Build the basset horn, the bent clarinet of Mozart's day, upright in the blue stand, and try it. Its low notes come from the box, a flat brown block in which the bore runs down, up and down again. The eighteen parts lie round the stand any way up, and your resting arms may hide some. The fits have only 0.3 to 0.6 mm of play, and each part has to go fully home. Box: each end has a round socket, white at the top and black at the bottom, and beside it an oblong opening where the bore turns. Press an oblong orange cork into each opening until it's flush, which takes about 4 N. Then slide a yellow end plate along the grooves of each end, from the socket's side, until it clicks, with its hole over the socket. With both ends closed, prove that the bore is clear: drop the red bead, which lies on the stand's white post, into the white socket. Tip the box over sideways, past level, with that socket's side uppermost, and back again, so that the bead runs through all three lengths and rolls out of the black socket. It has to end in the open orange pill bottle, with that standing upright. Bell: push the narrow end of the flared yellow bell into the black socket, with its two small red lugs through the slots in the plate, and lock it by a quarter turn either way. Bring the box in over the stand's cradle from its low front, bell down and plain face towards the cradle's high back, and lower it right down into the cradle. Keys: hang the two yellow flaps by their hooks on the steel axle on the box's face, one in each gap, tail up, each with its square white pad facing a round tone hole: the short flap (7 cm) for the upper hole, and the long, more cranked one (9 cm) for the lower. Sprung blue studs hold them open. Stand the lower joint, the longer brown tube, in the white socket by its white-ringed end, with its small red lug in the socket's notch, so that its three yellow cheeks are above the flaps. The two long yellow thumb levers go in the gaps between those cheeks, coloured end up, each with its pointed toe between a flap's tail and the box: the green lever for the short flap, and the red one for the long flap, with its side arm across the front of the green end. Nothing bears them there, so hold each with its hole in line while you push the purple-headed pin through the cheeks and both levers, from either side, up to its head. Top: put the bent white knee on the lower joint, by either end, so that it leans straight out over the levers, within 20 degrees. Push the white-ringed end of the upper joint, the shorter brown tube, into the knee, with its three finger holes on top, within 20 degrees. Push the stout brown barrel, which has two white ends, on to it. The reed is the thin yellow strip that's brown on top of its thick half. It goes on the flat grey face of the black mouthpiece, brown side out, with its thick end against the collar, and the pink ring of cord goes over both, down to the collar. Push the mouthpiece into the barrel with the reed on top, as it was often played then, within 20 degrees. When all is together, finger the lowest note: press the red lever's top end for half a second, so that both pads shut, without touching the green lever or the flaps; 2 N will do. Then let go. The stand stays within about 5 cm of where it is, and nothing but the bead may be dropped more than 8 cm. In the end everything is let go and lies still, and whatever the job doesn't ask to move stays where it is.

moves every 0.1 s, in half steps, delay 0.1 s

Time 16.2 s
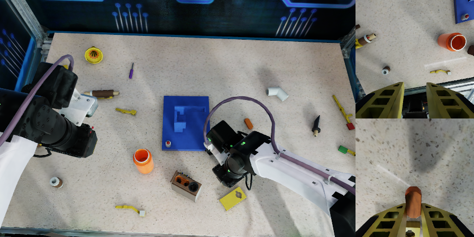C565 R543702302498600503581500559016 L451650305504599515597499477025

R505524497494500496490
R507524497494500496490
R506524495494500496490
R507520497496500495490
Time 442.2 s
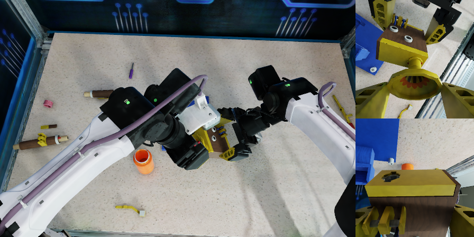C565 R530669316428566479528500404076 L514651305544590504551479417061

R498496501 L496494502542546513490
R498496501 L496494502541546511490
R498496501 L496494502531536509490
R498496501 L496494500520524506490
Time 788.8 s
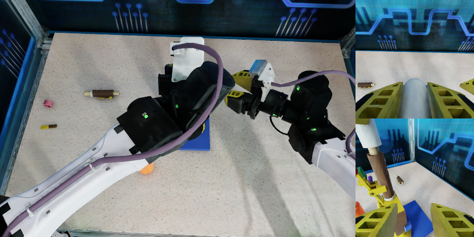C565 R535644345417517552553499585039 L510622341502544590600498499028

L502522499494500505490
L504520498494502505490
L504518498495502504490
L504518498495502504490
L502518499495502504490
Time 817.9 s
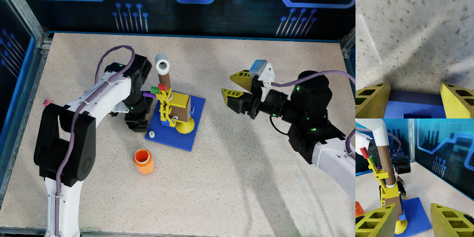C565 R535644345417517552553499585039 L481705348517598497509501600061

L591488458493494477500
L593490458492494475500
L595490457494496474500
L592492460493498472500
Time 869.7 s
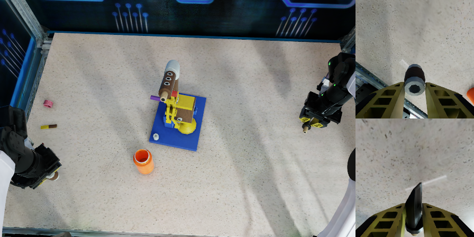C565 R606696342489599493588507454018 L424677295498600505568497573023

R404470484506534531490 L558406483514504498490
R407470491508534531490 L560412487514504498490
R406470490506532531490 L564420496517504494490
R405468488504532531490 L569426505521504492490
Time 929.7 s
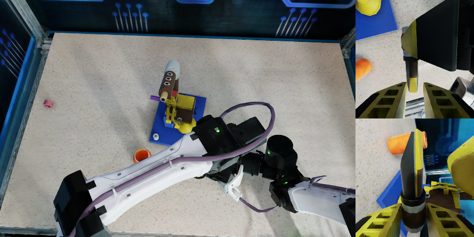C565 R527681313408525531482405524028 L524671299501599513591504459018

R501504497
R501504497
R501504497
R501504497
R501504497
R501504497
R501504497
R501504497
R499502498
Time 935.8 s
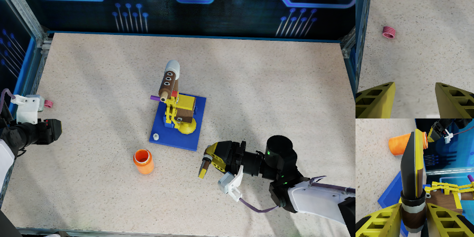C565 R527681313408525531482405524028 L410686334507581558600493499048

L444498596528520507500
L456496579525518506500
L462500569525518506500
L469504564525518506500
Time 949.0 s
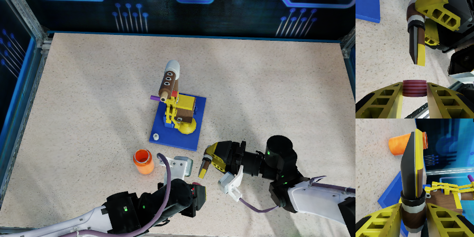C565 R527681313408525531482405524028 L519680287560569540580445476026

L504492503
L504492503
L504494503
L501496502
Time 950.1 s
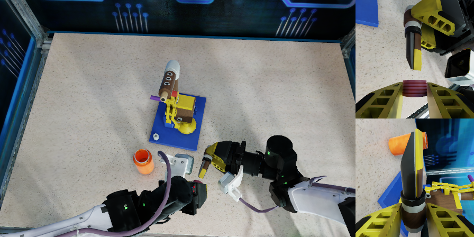C565 R527681313408525531482405524028 L520679289561569540579444475026

L503500512
L503500507
L500500504
L500502504
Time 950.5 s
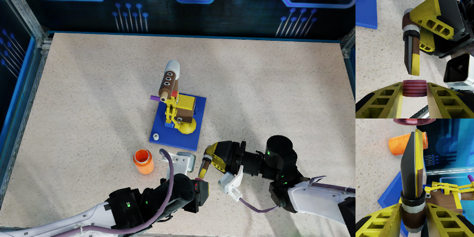C565 R527681313408525531482405524028 L521679290560569541579444476026

L498502505
L498502505
L500502504
L500500504
L497500504
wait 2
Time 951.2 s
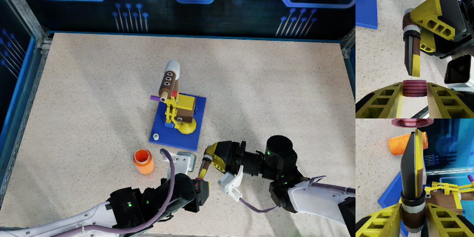C565 R527681313408525531482405524028 L521679290560569541580444476026

hold
hold
hold
hold
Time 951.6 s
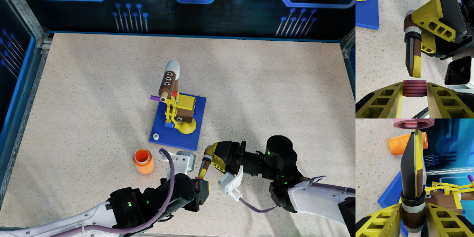C565 R527681313408525531482405524028 L521679290560569542580444477026

L501502502
L504502503
L503504505
L503504507
L505506511
L507506510
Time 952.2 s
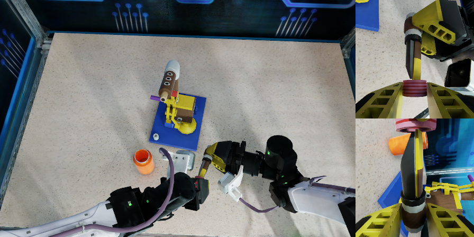C565 R527681313408525531482405524028 L521679291560568543580444478026

L510504511
L511502508
L511504508
L511506508
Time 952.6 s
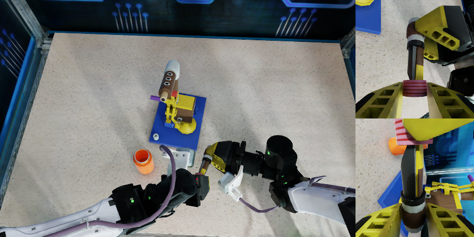C565 R527681313408525531482405524028 L522679294559568544580444479026

L510508506500506500490
L510508506501508502490
L509506505501508502490
L508506503501508502490
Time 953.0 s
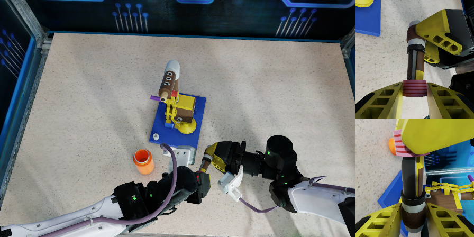C565 R527681313408525531482405524028 L522680295559568544580444480026

L507504501501506502490
L504504500501506502490
L504504500501508502490
L504504498501508502490
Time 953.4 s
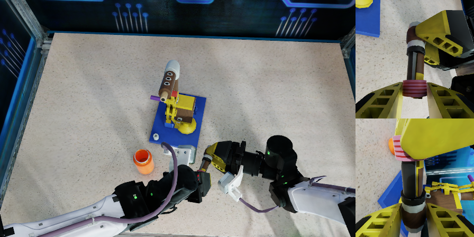C565 R527681313408525531482405524028 L523680296559568544580444480026

L505504497501506502490
L505502496
L503502496
L503500496
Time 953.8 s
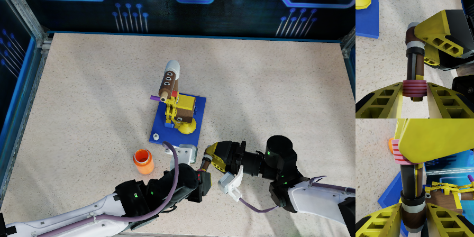C565 R527681313408525531482405524028 L523681296559568543580444478026

L500502496
L501502497
hold
R499500498 L501500502497502495490
R498500496 L501500506497502490490
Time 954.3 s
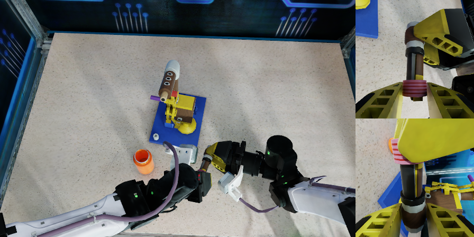C565 R527681313408525531482405524028 L523681296560568543580444477026

R497500495500498500490 L501500511496500487490
R498500492 L503502510497498484490
R499500494 L504504509497498484490
R499500494 L503504510496496482490
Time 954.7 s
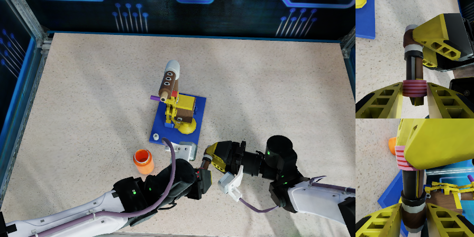C565 R527681313408525531482405524028 L524680297563566541577440478026

R499500494 L503502510495496480490
R499500494 L503502510494494478490
R499500494 L504502509494494478490
R499500494 L503502510494494478490
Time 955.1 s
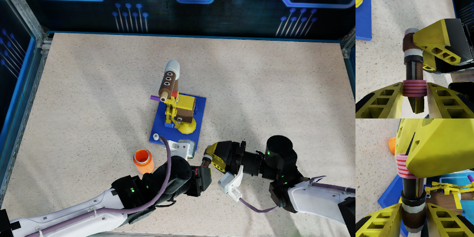C565 R527681313408525531482405524028 L524680299567563540573435479026

R499500494 L501500506492494479490
R499500494 L500500504491494478490
R501500497 L500502500494496483490
R503500501 L499502498494496487490
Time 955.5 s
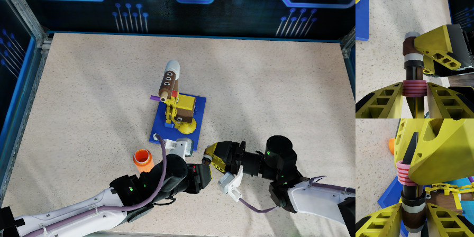C565 R527681313408525531482405524028 L525680300571559539569430482026

L498502496496496491490
L496502497496496491490
L496504497497496493490
L496504497497498493490
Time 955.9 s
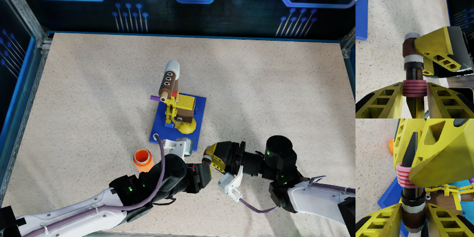C565 R526681313408525530482405524028 L525680300571558539568428483026

L496504497497498493490
L496502497497498495490
L496502497
L497502499
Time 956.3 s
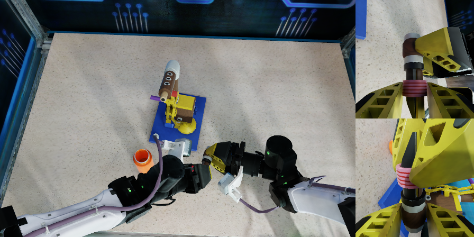C565 R526681312408525529482405524028 L525681299573556539566426484026

L497502499
L497502499
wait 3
R497498499 L498500505497498499490
R496498495500498500490 L500500513494498496490
R495498494 L500498518494496496490
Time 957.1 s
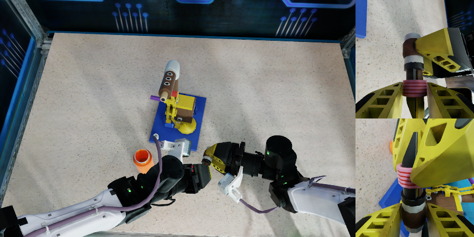C565 R526681312408525529482405525028 L525681299573556538565425485026

R495498494498498501490 L503498521495496494490
R497500493 L504498522497496495490
R497500495 L505500524499494494490
R497500495 L505500524499494494490
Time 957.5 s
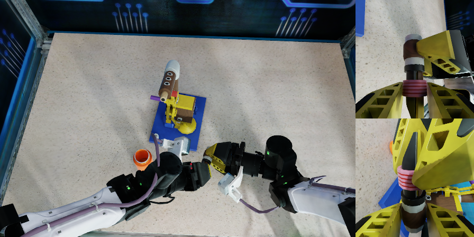C565 R526681312408525529482405524028 L525681300575555536562423487026

R497500495 L506500526498494492490
R497500495 L504498522498494492490
R497500495 L502498519498494492490
R497500495 L502498514498494492490
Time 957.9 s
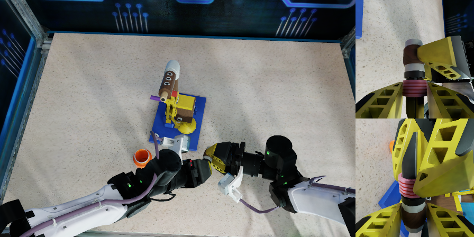C565 R526681312408525529482405524028 L526681301577553536560421489026

R497502495 L502500513500494491490
R499502498 L502502508499496494490
R502502504500502500490 L503504501499500498490
R502502504 L503504501
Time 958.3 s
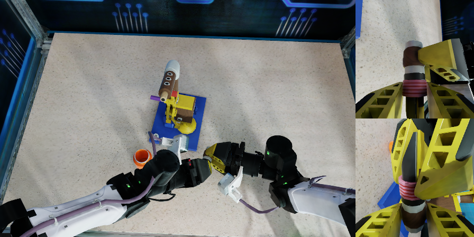C565 R526681312407525529482405524028 L526680302578551536557419490026

R502502504 L502504504
R502502504 L502504504
R502502504 L502504504
R502502504 L502504504
R502502504 L502504504
R502502504 L502504504
R502502504 L502504504
L502502504
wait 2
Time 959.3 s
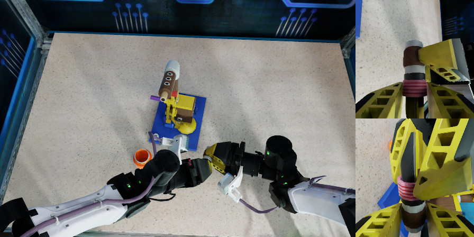C565 R526681312408525529482405524028 L526681302578551536557419490026

hold
L500500500500500500524
L499500498500502500524
L499498498500502500521
hold
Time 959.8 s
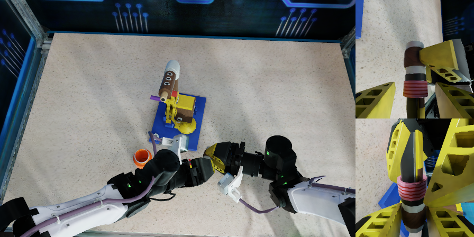C565 R526681312408525529482405525028 L526681302578551536557419491048

L502498495
L502498495
L491490491
L480484485
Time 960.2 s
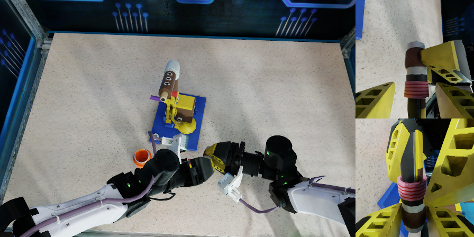C565 R526681312408525529482405524028 L526681302578551537557419491049

L465476479
L457472474
L455480471
L465498473
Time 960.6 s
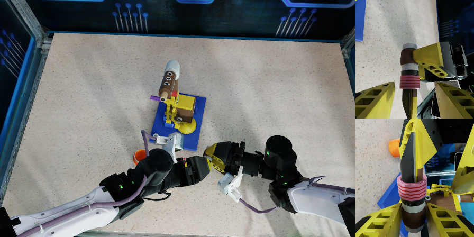C565 R526681312408525529482405524028 L523676302579548538555417490049

L467508474496504506500
L470510474497504508500
L468506475498504505500
L471500476498504505500
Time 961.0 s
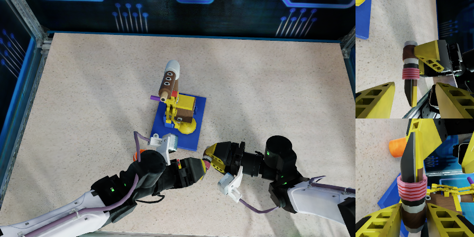C565 R526681312408525529482405524028 L519674300579549538555417491049

L472502478498504505500
L474504477498504505500
L474506477499504507500
L479510479499504507500
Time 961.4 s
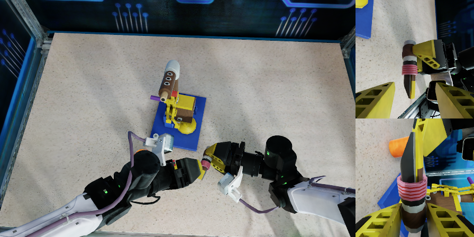C565 R526681312408525529482405524028 L517672299579548538555417491049

L482510482501504506500
L486514485501504506500
L486512485500504504500
L486510485500504504500
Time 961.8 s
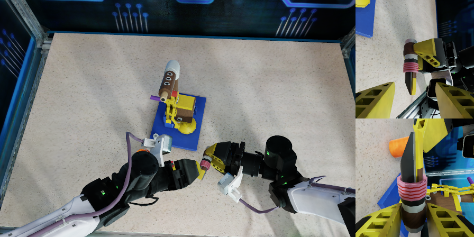C565 R526681312408525529482405524028 L516672299579549538555417492049

L486510485500504504500
L489508487
L495506494
L498504496
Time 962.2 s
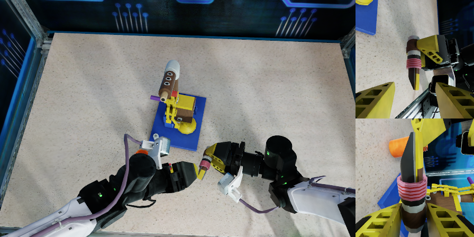C565 R526681312408525529482405524028 L515673297578550537557418491049

hold
hold
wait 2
R513468500 L486470511498496496494
R527436500 L473440522497492493494
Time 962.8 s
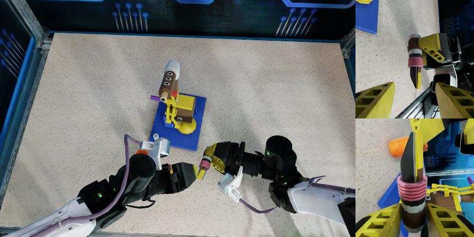C565 R526681312408525529482405524028 L514674297578551536557418491048

R515394490496496500490 L455410544493482486500
R498362481496492500490 L450388557491476478500
R478358473488488499490 L444382564489472472500
R474372464480486496490 L438390561483470470500
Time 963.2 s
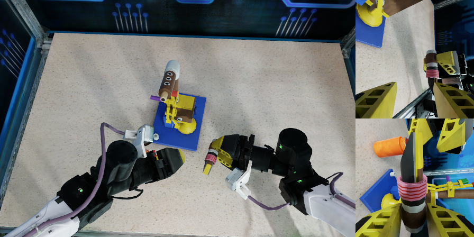C565 R528664312407522530484403521028 L506663305577546544553415498044

R465388459472486493490 L435394554481472469500
R464390462468486493490 L434392547482472467500
R460384464468488493490 L439384538480478463500
R463378465471490494490 L442376532476484460500
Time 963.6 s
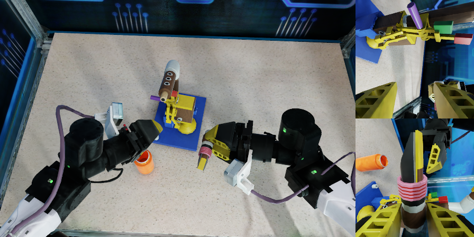C565 R521643309405523521482405525028 L493648315573539556540409512044

R460380464472490493490 L461374525473496458500
R459388466470490492490 L481378516468508457500
R463410469469492491490 L505408506467520463500
R468428471470494488490 L521436501463524469500
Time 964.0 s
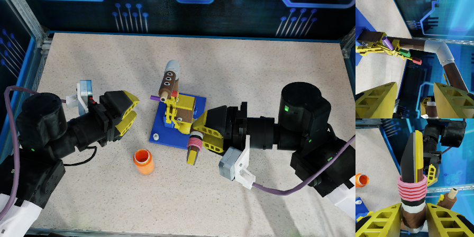C565 R513621305403523511481406529028 L484629321576530558521405521044

R474436468472496487490 L528452498465526473500
R469438468474496488490 L532452502467526474500
R465436468477496489490 L532448507470526474500
R464442471477496489490 L532450511471524476500
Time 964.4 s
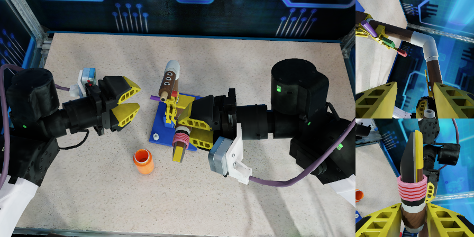C565 R506609301403525502477410536028 L487621322585527545512406533044

R480466481481500489490 L523462507479516484500
R479488499483502488490 L528474507482512486500
R476504509483502488490 L532482507486510489500
R468502516487502491490 L539484512489508490500
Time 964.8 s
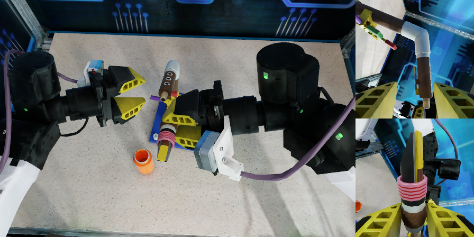C565 R500603299404528496473413541028 L490618323590524537508409540044

R474502510489502492490 L538482515492508493500
R491498509493502495490 L528476513497506493500
R503492512 L518472514501502493500
R508490512 L514474511502502495500
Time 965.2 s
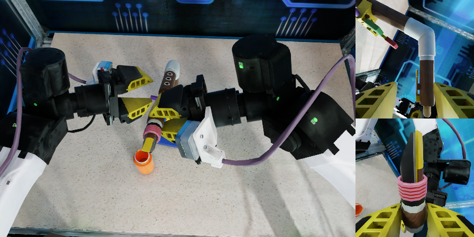C565 R495606302405530494470416545028 L493619324591525533508411545044

R510492511 L513476509504502494500
R511492514 L513476509503502496500
R513492514 L513476509
R511490510 L511480508
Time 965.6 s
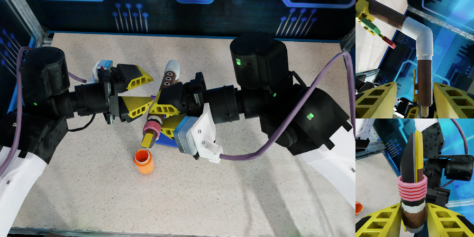C565 R495607305405531495470417547028 L493617324591524533507411545044

R510488502 L507490505
R510484497 L504498503
R508482494
R508482494
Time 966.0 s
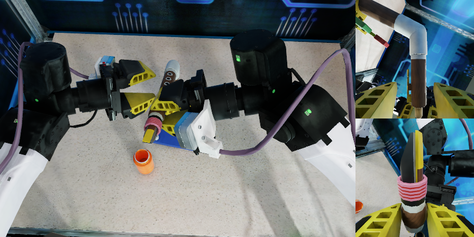C565 R495608306405531495470417547028 L495616325592523532507411545044

R508482494
R508484494
R508486494
R505494496
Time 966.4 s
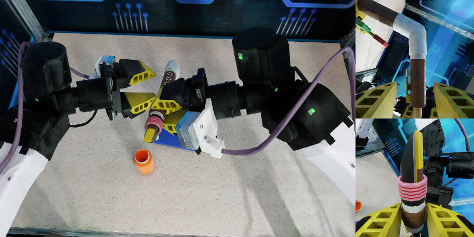C565 R496606306405531495470417546028 L495615325592523532506411545044

R503498496
hold
hold
hold
